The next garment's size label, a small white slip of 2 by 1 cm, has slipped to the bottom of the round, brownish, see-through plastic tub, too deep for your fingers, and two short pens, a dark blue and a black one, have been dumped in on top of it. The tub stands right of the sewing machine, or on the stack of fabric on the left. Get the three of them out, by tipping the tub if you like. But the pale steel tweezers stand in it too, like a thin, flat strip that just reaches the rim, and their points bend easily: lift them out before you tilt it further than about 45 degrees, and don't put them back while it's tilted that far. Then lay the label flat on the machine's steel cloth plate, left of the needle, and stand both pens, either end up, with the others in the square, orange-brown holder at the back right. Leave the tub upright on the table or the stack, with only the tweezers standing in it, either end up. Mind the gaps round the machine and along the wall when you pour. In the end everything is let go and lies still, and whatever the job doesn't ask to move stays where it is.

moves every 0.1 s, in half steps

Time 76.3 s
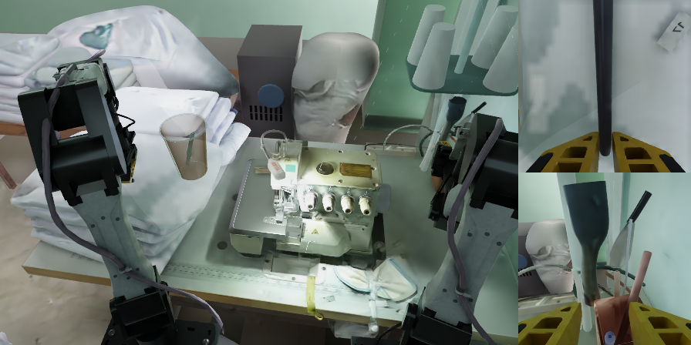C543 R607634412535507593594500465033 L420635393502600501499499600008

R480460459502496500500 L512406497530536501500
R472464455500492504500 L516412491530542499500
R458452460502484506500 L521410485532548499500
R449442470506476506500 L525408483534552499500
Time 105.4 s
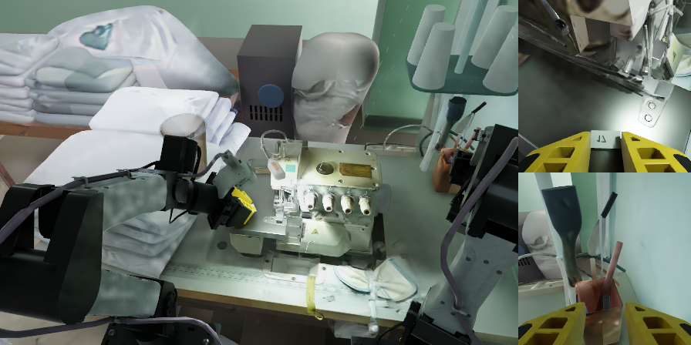C543 R612632402536516592593500464028 L490641379577559525532498405021

R502476492 L506508506
R500482496 L502502504
R498492498
hold
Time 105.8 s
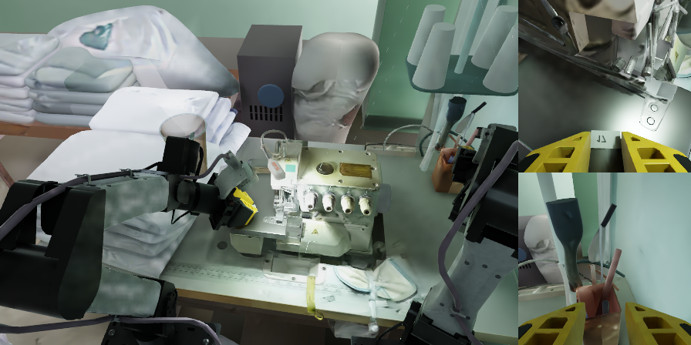C543 R612629401535514593594500465028 L491641380577559525533497405021

hold
hold
hold
hold
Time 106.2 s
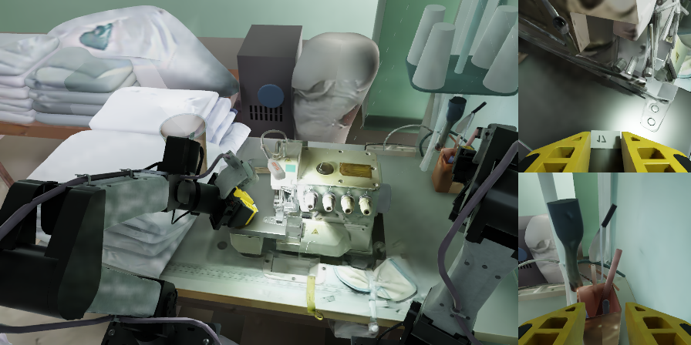C543 R612629401535514593594500465028 L491641380577559525533497406021

hold
hold
L500500500502500500524
L500500500502500500524
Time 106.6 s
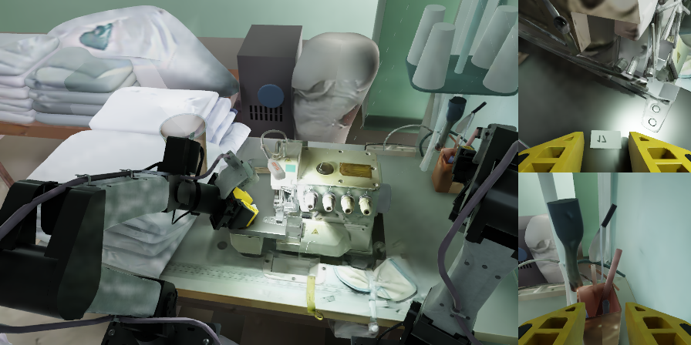C543 R612629401535514593594500465028 L491641380577559526533498406037

L500500500500500500513
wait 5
L498494500
L496488498
L476470491
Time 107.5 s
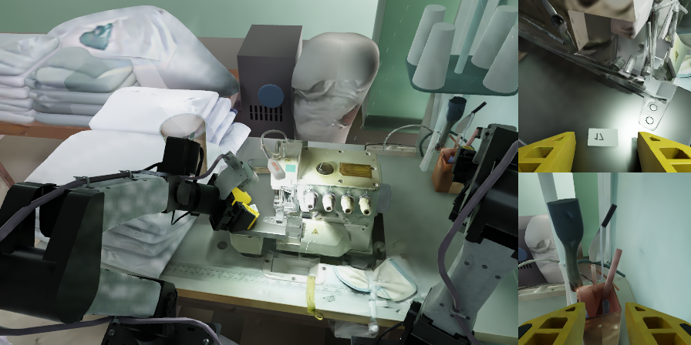C543 R612629401535514593594500465028 L490641379576560525534496406043

L455452486
L452444492508502500500
L464442504518506497500
L476440511524510495500
